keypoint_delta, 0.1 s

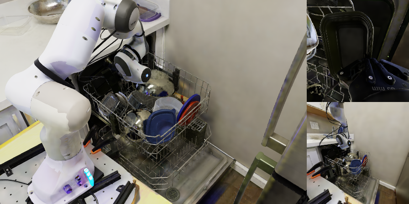R -270 836 1172, -68 33 66, -36 -93 10, 3. Camera 711, 0 68 73, 100 1 0

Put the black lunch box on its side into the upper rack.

R490511512508516496508525496
